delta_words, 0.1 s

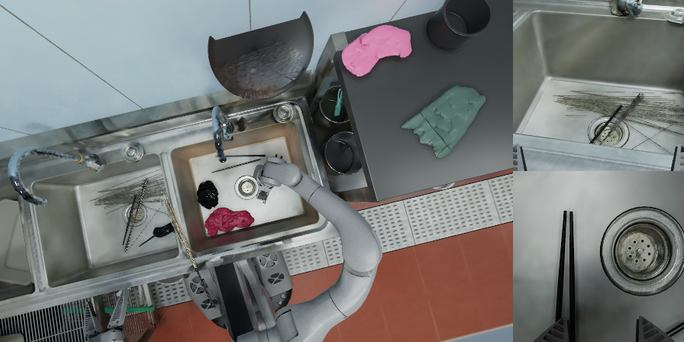R 29 1138 62, -6 100 0, -96 -6 27, 53. L -513 922 -360, -29 60 75, 93 -1 37, 119. Camera 1249, 0 100 8, 100 0 0

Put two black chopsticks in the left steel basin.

R right 34 down 26 away 8 tipnear 1 cw 2 tipright 2 open 1
